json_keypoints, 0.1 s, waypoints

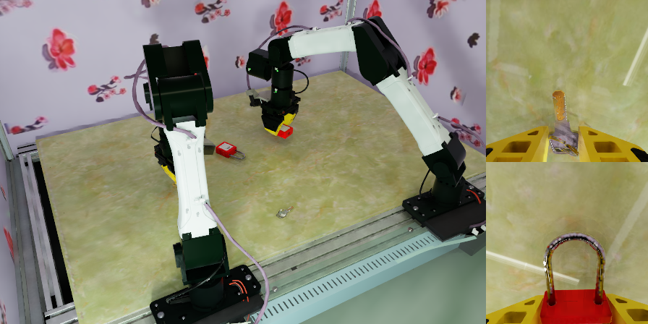R 417 -101 44, 1 1 -100, 40 -92 0, 38. L 330 231 40, -2 -4 -100, -97 -25 3, 20. Camera -492 481 693, 72 -37 -58, -46 -89 0
{"right": {"points": [415.5, -102.4, 164.3, 405.2, -74.8, 44.4, 428.2, -128.1, 44.3]}, "left": {"points": [333.2, 235.4, 160.0, 311.2, 226.0, 40.8, 349.4, 235.9, 39.5]}}

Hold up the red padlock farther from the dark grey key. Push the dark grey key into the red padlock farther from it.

{"right": {"points": [408.9, -104.9, 174.3, 403.3, -96.4, 54.3, 411.3, -114.7, 54.3]}, "left": {"points": [335.2, 225.0, 195.7, 331.1, 181.6, 83.4, 348.8, 190.7, 81.1]}}
